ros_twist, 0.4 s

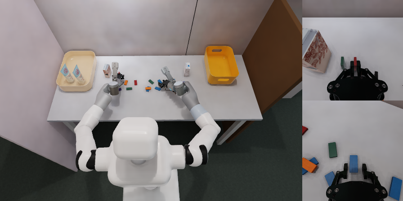R 637 -147 20, 67 39 -63, 50 -87 0, 35. L 714 182 37, 86 -1 -50, -1 -100 -1, 6. Camera -193 -46 1184, 50 -1 -87, -3 -100 -1

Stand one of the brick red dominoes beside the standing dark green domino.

right_twist: {linear: {x: 0.002, y: -0.002, z: -0.003}, angular: {x: 0.01, y: -0.02, z: 0.00}}
right_gripper: {position: 0.000}
left_twist: {linear: {x: 0.004, y: 0.000, z: -0.003}, angular: {x: -0.01, y: 0.00, z: 0.00}}
left_gripper: {position: 0.018}
